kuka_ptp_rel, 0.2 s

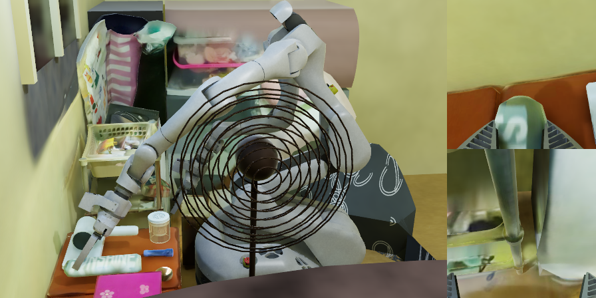R joints -67 1 0 -102 0 -55 0, 437 -218 -297, 51 2 -86, 0 -100 -2, 119. L joints -30 44 129 -59 -111 16 26, 688 505 -136, 53 36 -77, 9 -92 -37, 43. Base. Camera 312 1911 742, -4 -94 -34, -100 4 0

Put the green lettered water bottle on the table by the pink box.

L: PTP_REL {A1 0.82, A2 -0.39, A3 -0.77, A4 1.03, A5 0.41, A6 0.00, A7 -0.35}
L: GRIP(31.6)
